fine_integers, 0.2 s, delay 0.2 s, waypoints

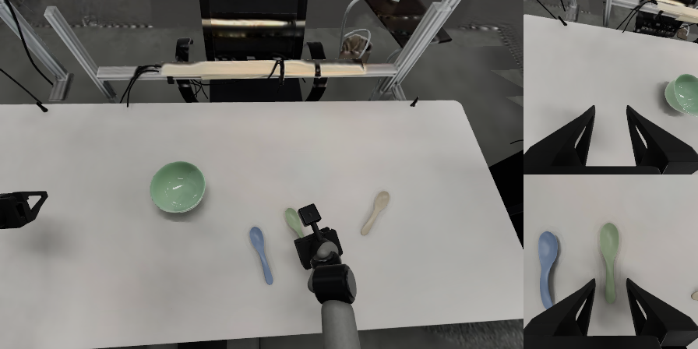R 421 -357 47, 39 15 -91, 35 -94 0, 49. L 517 299 165, 67 -12 -73, 1 -99 17, 49. Base. Camera 309 -204 772, 39 -5 -92, -3 -100 4
42127,-35674,4689,-29484,-5295,-6430,4927,51659,29868,16485,27872,968,10715,4913,0,0,0

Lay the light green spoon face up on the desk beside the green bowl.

42113,-35581,4558,-29484,-5295,-6430,4990,51701,29911,16524,27943,1051,10846,5015,0,0,-4
